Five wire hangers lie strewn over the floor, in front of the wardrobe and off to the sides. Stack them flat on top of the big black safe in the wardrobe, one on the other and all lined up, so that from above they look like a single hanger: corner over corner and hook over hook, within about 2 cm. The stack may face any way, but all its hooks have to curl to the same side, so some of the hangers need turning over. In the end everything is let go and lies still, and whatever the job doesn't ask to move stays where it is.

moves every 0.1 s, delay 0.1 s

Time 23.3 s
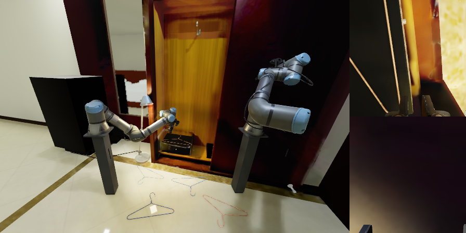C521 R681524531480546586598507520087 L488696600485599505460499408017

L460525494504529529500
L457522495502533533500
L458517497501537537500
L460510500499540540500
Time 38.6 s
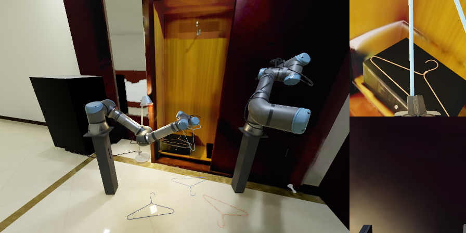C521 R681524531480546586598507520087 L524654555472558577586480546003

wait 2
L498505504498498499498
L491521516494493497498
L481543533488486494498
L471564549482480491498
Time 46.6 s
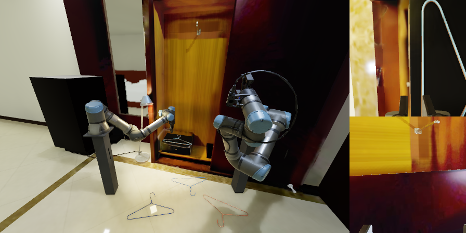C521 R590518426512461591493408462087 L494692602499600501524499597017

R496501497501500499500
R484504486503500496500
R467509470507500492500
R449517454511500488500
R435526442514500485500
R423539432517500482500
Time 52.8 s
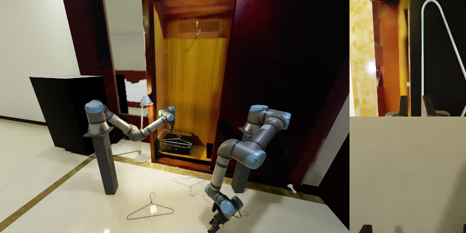C521 R580787404447584492540533586087 L494692602499600501524499597017

R624497576508495471500
R627483570507496470500
R621472560505497471500
R607466548503498475500
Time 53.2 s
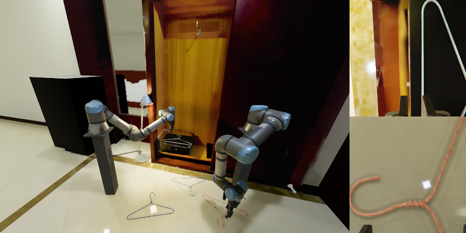C521 R625783430482598499543509590087 L494692602499600501524499597017

R584467534501499480500
R552476520501500488500
R523488508500500494500
R505497502
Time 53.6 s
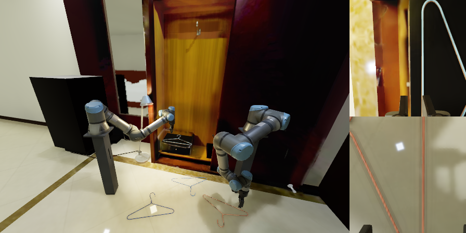C521 R648774439500600500543500590087 L494692602499600501524499597017

hold
hold
R502500501
R502500501
R502500501
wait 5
R500500500500500500460
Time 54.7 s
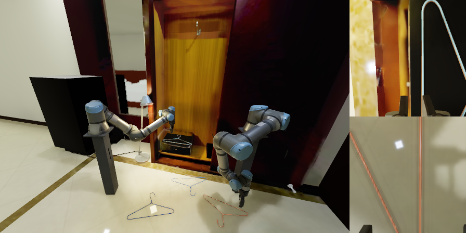C521 R648774439500600500543500590087 L494692602499600501524499597017

R500500500500500500460
R500500500500500500460
R500500500500500500460
R500500500500500500463
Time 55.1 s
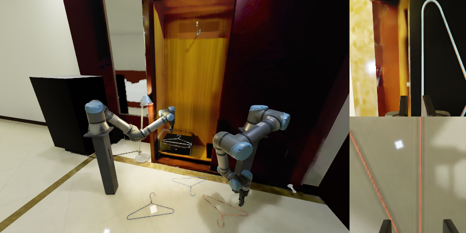C521 R648774439500600500543500590046 L494692602499600501524499597017

R500500500500500500470
R500500500500500500484
hold
hold
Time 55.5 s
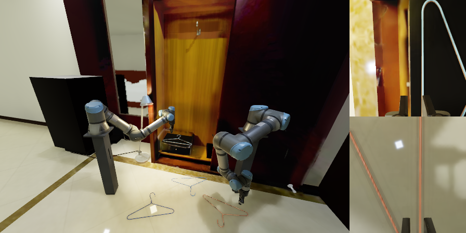C521 R648774439500600500543500590016 L494692602499600501524499597017

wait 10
R500512501
R501539504
R503563506
R504559507
R504531504
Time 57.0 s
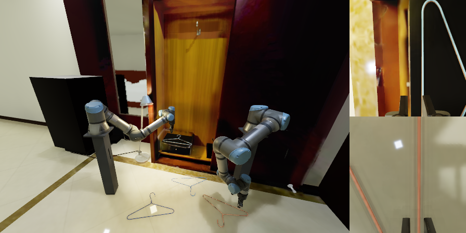C521 R649791441500600500543500590016 L494692602499600501524499597017

R501508501
hold
R497500499
R497500499
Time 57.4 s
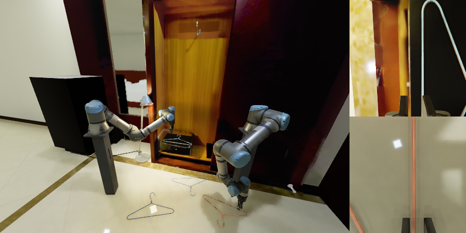C521 R650793442501600500543500590016 L494692602499600501524499597017

R497500499
R498500499
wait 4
R500501500500500500494
R500502500500500500494
R500503500500500500494
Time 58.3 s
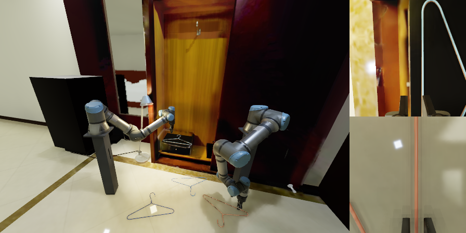C521 R649793441500600500543500590011 L494692602499600501524499597017

R502503501
R502503501
R503503501
R503502501
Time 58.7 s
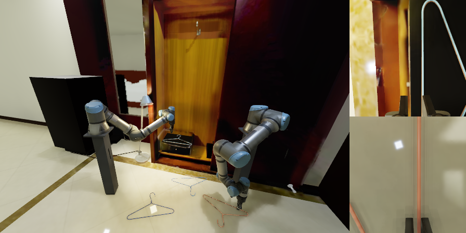C521 R649794441500600499543501590010 L494692602499600501524499597017

R503501501
R502501501
R502501501
R502501501
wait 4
R500500500500500500489
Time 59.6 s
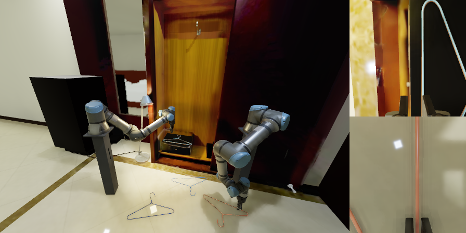C521 R649795441500600500543500590010 L494692602499600501524499597017

R500500500500500500489
R500500500500500500489
hold
hold
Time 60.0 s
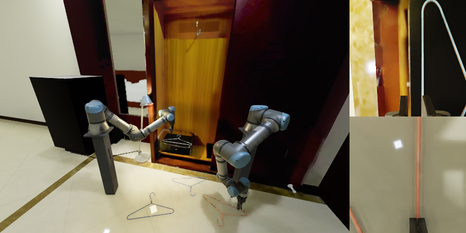C521 R649795441500600500543500590003 L494692602499600501524499597017

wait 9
R500484500
R500468500
R499447499
R497440498
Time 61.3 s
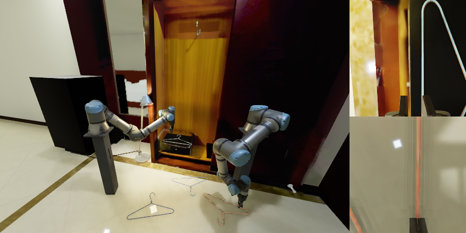C521 R650785442501600500543500590003 L494692602499600501524499597017

R497458499
R497482499
R498500499
hold
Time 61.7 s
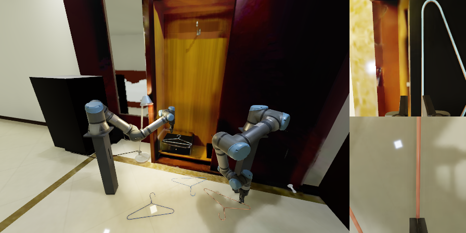C521 R650775441500600500543500590003 L494692602499600501524499597017

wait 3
R497501499500501501497
R492502498500502503497
R483505497499504506497
R474507495497507509497
